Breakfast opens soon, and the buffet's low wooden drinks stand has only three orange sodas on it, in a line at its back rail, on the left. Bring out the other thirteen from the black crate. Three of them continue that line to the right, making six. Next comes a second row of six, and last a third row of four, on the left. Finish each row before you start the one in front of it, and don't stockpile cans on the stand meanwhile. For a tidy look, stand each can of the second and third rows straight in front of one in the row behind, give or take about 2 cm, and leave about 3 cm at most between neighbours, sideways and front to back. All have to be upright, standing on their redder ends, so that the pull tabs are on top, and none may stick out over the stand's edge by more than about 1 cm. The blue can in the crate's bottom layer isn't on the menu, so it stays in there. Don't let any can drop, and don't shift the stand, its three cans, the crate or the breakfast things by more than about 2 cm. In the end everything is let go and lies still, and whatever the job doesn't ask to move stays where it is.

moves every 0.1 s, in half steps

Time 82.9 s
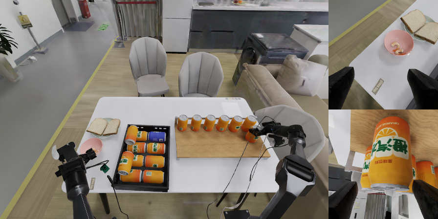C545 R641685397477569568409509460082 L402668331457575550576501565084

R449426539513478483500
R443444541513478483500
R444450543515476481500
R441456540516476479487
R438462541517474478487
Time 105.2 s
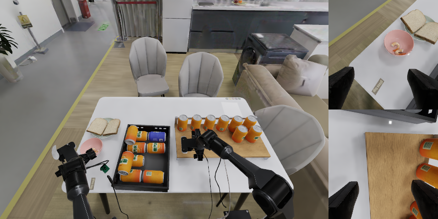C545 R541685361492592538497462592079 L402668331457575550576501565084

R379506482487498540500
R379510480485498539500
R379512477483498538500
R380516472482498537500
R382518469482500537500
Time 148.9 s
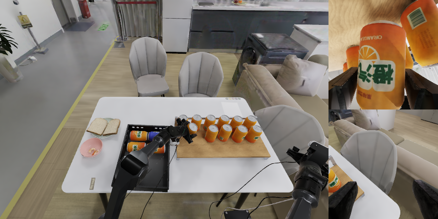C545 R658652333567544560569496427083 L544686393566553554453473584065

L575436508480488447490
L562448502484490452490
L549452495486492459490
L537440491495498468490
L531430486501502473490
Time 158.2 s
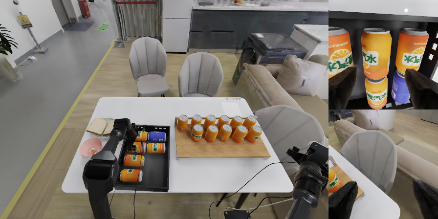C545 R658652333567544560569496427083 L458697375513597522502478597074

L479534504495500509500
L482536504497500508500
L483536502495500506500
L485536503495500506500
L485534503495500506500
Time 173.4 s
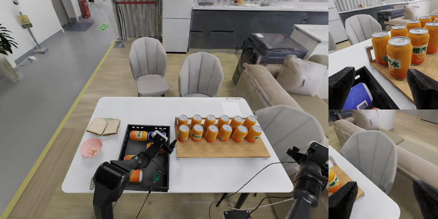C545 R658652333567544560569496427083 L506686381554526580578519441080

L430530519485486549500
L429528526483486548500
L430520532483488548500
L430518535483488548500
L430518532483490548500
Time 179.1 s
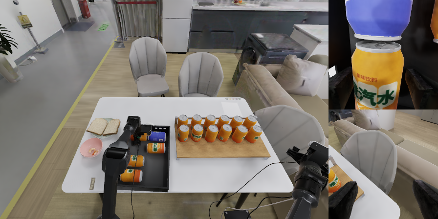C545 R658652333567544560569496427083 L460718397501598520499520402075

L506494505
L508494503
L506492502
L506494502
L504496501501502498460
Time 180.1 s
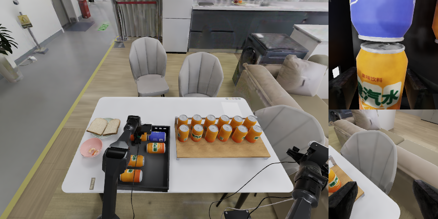C545 R658652333567544560569496427083 L460717398502598520498520402066

L500464497503500500490
L499444494
L499424494508500499490
L500406497514500498490
L500396497520500498490
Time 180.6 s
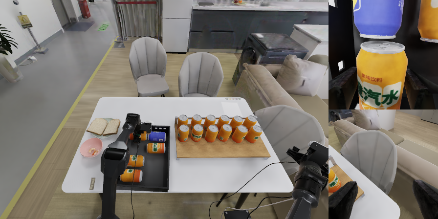C545 R658652333567544560569496427083 L460710396502598520498520402066

L499402494521500499490
L498412493521500499490
L498436499518500499490
L498456509516500499490
L497470513513498500490
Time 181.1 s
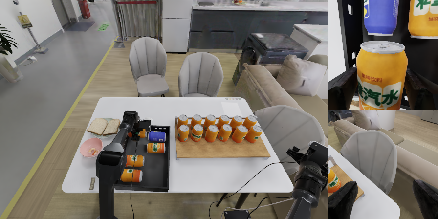C545 R658652333567544560569496427083 L460699393503597525497525403066

L499476514511498499490
L499478514511498499490
L499476514511498499490
L499478512510498500490
L498484509507498501490
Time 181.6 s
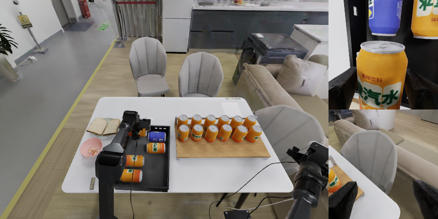C545 R658652333567544560569496427083 L461697394503596529498529404066

L498492506
L498498503
hold
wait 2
L522488504505504496490
L546478506509506492490
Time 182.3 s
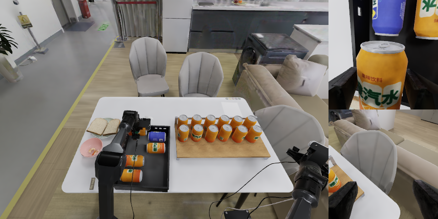C545 R658652333567544560569496427083 L461696395503595531498531405066

L566468506513508487490
L586462506516508482490
L594460502518508481490
L594458502516508479490
L592458503516508479490
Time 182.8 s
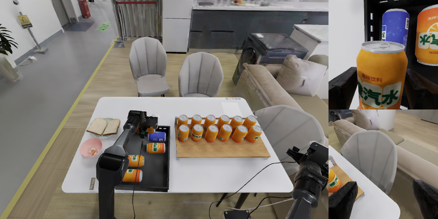C545 R658652333567544560569496427083 L475689396513591539497540409066

L590458501516508479490
L590454501517508478490
L591454500516508477490
L592452498516506477490
L594450497517506475490
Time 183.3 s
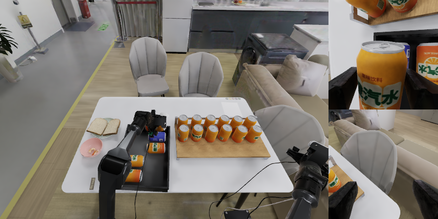C545 R658652333567544560569496427083 L491682395525585546497548412066

L594448497517506475490
L594446497516506472490
L592446495516506472490
L593444494515506471490
L592440493515506471490
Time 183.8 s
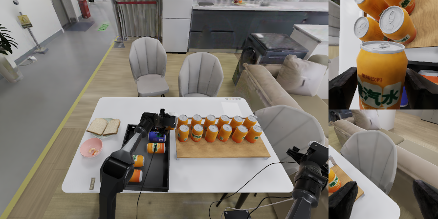C545 R658652333567544560569496427083 L507676392538578550499554416066

L593438491516504469490
L595434492517504468490
L595430492517504468490
L593430491516504467490
L593428491514504465490
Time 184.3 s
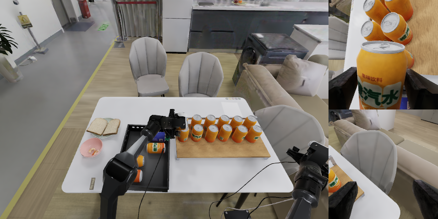C545 R658652333567544560569496427083 L523670388550570551502558419066

L593426491515502464490
L595426492515502461490
L595430492512502461490
L595432492512502461490
L595434492511500460490
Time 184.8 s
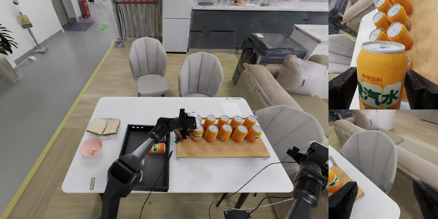C545 R658652333567544560569496427083 L539663385562559552509560421066

L593436491511500460490
L593436491509498459490
L593434491509498459490
L593432494507498458490
L592432493506496456490
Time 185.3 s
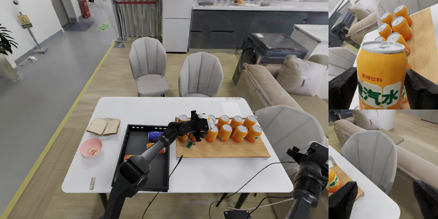C545 R658652333567544560569496427083 L557660381572547551518559421066

L590432491504496455490
L589430490506494454490
L585424488505494451490
L583418488505494451490
L579412486505492448490
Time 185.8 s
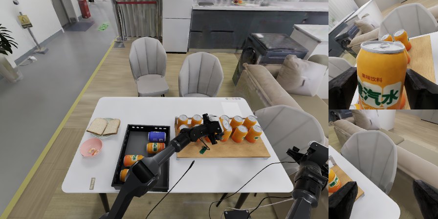C545 R658652333567544560569496427083 L575658378580532550529552420066

L575406485503490447490
L570402481501488443490
L567400479501488440490
L557406478498484438490
L548412481495482438490
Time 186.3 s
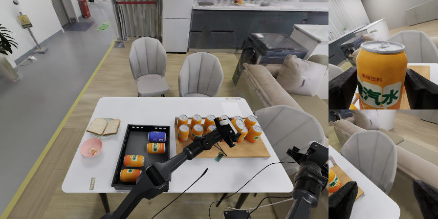C545 R658652333567544560569496427083 L592654374583511554547538420066

L536438490490478441490
L525460497486476446490
L511484506484474455490
L501500508485474463490
L495506509489476471490
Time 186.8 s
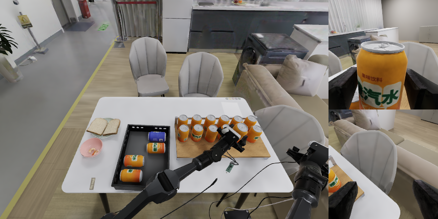C545 R658652333567544560569496427083 L599664374575502566565512425066

L494504508493478477490
L494504508496482482490
L495502506499484484490
L496502505502488484490
L498500503507490485490
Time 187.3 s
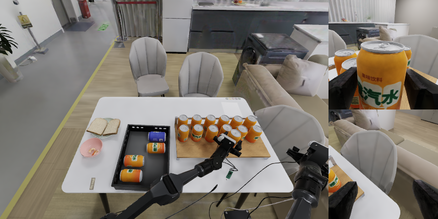C545 R658652333567544560569496427083 L598682376567506574574500433066

L502496501508494486490
L504486498513496490490
L505470496515496491490
L504456495517496491490
L504442495519496489490
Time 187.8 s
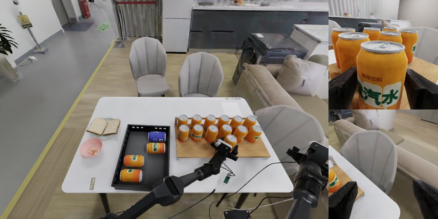C545 R658652333567544560569496427083 L598695377565508575576498434066

L502442497519498489490
L502448497517498491490
L504448495516498492490
L504454495515498494490
L504460495514498495490
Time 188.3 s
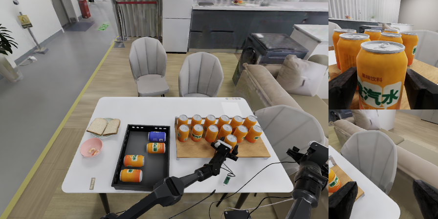C545 R658652333567544560569496427083 L598695377565505576576497435066

L504464495514498495490
L504470495514498495490
L502468494512498497490
L502468494512500497490
L504468495511500499490
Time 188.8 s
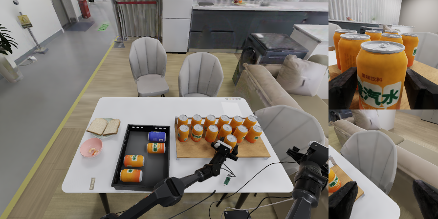C545 R658652333567544560569496427083 L598695377564503577577496436066

L504468495513500500490
L504468495513500500490
L502468494511500499490
L502470494510500500490
L501472496508500499490
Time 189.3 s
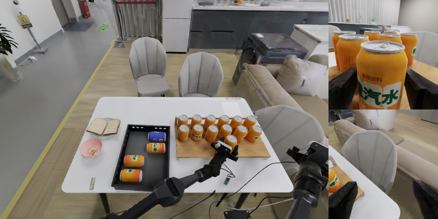C545 R658652333567544560569496427083 L598695377565502576576499435066

L500474497507498498490
L500474497
L500476500
L499478502
L496480505
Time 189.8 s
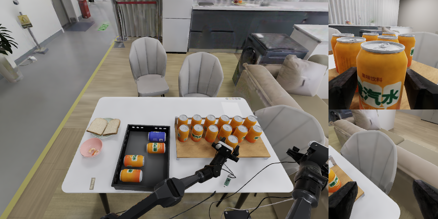C545 R658652333567544560569496427083 L599694376565501576576500435066

L496486505
L498488503
L498490503
L499492502
L499494502
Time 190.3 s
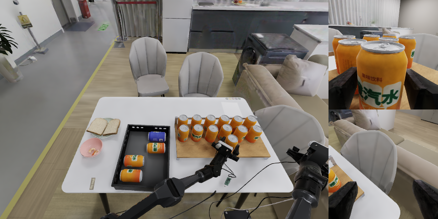C545 R658652333567544560569496427083 L599693377564500576576499436066

L499496502
hold
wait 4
L499512502
L499522502
L500526500
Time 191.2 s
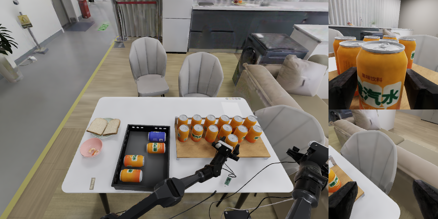C545 R658652333567544560569496427083 L599692377564499577577499436066

L500532500
L500532500499502502519
L500526500499502502519
L500522500500500503514
L503538500495502506500
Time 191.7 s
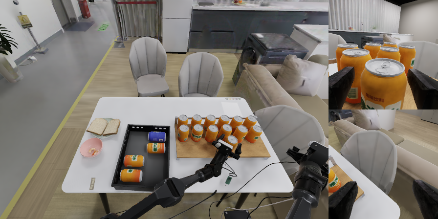C545 R658652333567544560569496427083 L598688377563494577577498437083

L504558498493504509500
L504560498491504511500
L505556496493504509500
L495530484494502508500
L482498471496500505500
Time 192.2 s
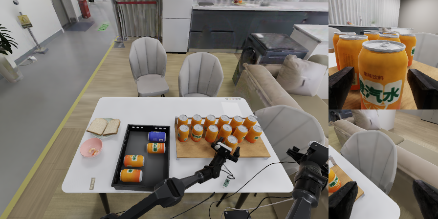C545 R658652333567544560569496427083 L598697376565501576576500435083

L465460463500498503500
L460424454504500498500
L453416453504500501500
L447424457502502504500
L436446468500500513500
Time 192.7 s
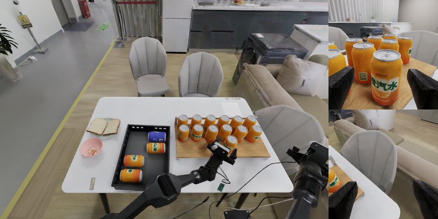C545 R658652333567544560569496427083 L588686368565507576576503435083

L428462475498500519500
L421484487496502525500
L418500498494502531500
L414516507493504532491
L415526508493504535491
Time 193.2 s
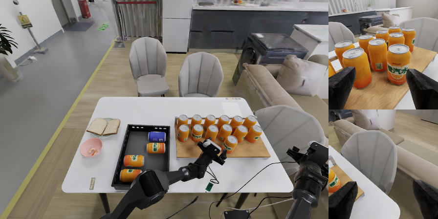C545 R658652333567544560569496427083 L572682365565522573572513432077

L418532505490504535495
L419536503490506535500
L418540502489508534500
L416546503486506535500
L418548502486508535500
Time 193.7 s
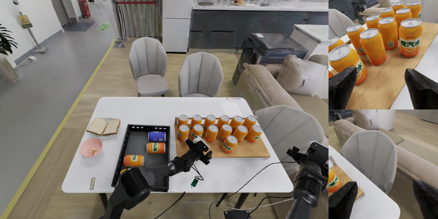C545 R658652333567544560569496427083 L555686365562542566563525426074

L419548500486510535500
L418546502483510532500
L416546503483512532500
L417544506484516531500
L415542508484518531500
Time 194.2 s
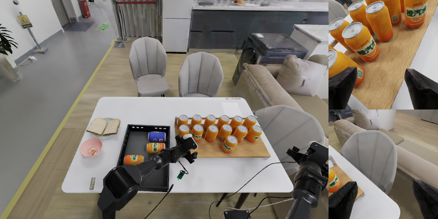C545 R658652333567544560569496427083 L537689366557559557548533418074

L417536509484518528500
L420532509482516524500
L421528507481518521500
L424524507482520519500
L427522509483520515500
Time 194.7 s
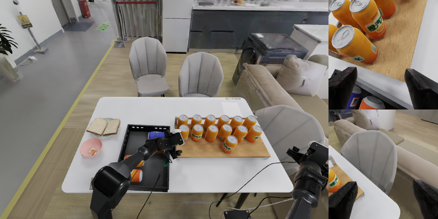C545 R658652333567544560569496427083 L518689369552572546530535411074

L428524508483518512500
L431530507481518511500
L431536507480518510500
L434542507478516508500
L435552505475516506500
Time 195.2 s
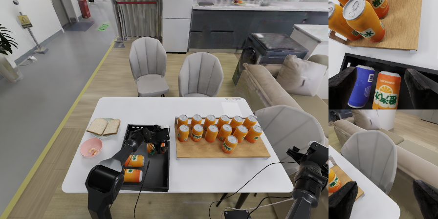C545 R658652333567544560569496427083 L500689374548579538515536408074

L440560502472516504500
L450560499473514499500
L469554494475510496500
L480548490476508494500
L487546487476508492500
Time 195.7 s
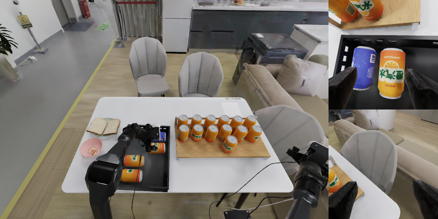C545 R658652333567544560569496427083 L488694376545584530506531405074

L490544487476506492500
L495542486477506490500
L505536484479504488500
L508536483479504488500
L509536482479502488500
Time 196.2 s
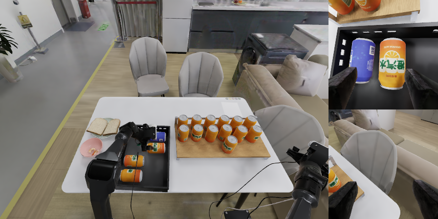C545 R658652333567544560569496427083 L483696377545585527503529404074

L508536483477502487500
L506536482477504487500
L508536483477504487500
L515534481480502487500
L519532479480502487500
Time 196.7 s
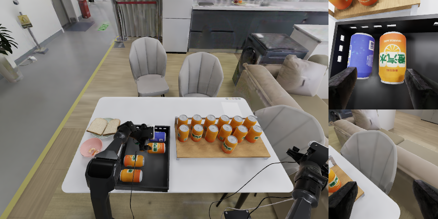C545 R658652333567544560569496427083 L480697378545586525501528404074

L522530479481500485500
L522530479481500485500
L522530479478500486500
L523530480478500486500
L522524482483500487500
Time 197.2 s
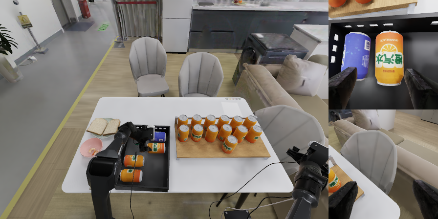C545 R658652333567544560569496427083 L481700376546586521501523403074

L519510489489498489500
L512500494495498494500
L506500495
L502502497
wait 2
L505518496494500498500
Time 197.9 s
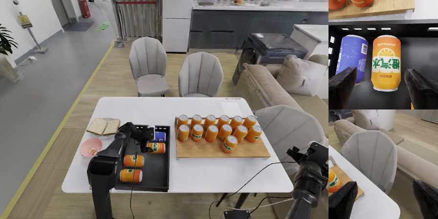C545 R658652333567544560569496427083 L483701376549585519502520402074

L509534495488500499500
L509542495487500500500
L510542497487500500500
L510534500492500501500
L512528501494502501500
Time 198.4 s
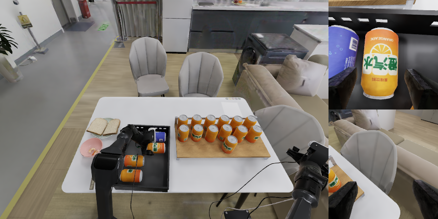C545 R658652333567544560569496427083 L483710374549586511504511401074

L512520504497502500500
L511518506497502500500
L509514507
L509514507497502500500
L509512505
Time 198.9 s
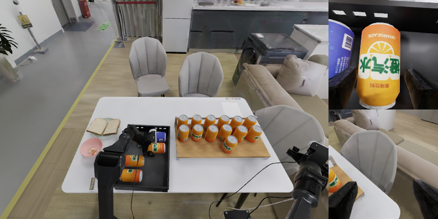C545 R658652333567544560569496427083 L484715375549587508504507400074

L509510505
L509506502
L509504505500502500500
L508500503
L508498503
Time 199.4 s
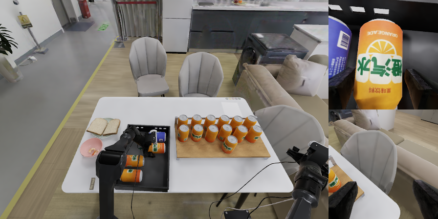C545 R658652333567544560569496427083 L485717375549587506505505400074

L506494502
L506492502
L506492502
L506492502504502501460
L506494502503502500460
L504496501502502501460
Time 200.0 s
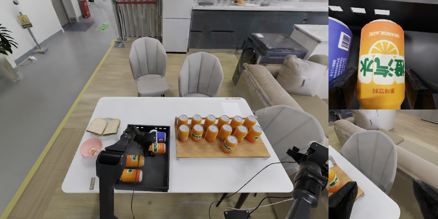C545 R658652333567544560569496427083 L485717375550587507504505400066

L503496500502502501460
L503496500502502501460
L500480503506502499490
L500464503508500499490
L499444502514500498490
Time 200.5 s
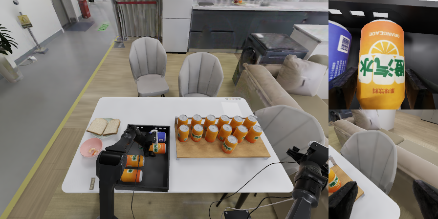C545 R658652333567544560569496427083 L486716375550587507504506400066

L499426502517500498490
L498418503520500498490
L498416503521500499490
L497420500520500498490
L496424499520498498490
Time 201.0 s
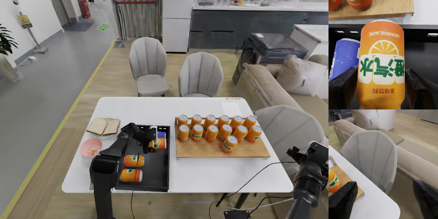C545 R658652333567544560569496427083 L486701375550585517503518402066

L497446500514498498490
L496468502508498499490
L496484505
L496490505
L496490505
L496488505
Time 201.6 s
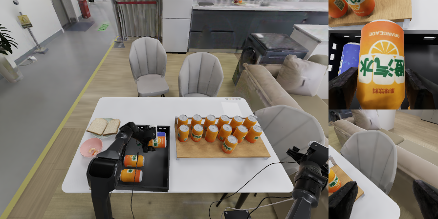C545 R658652333567544560569496427083 L486697374551584520503521402066

L498490506
L498492506
L496496505
L498496503
hold
hold
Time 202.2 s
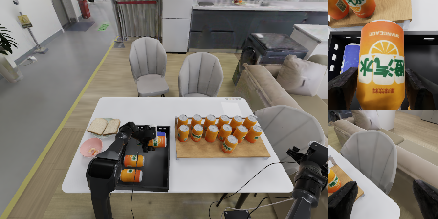C545 R658652333567544560569496427083 L486696374551584521503522403066

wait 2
L518492496506508502490
L537486491512514507490
L559476485519524512490
L573472481525530514490
L576470483528532516490
L574468489532532517490
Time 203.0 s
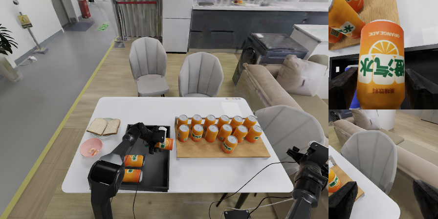C545 R658652333567544560569496427083 L499692370549585521485532406066

L573466494537532518490
L574462499539532518490
L572460508541532516490
L573458514543532516490
L571458520545530514490
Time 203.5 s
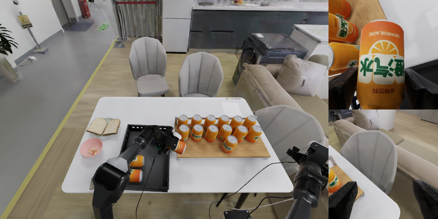C545 R658652333567544560569496427083 L514686366546585526459546421066

L572458525546530516490
L572460531547530514490
L573462534549528515490
L574464535549528515490
L575460538552528515490
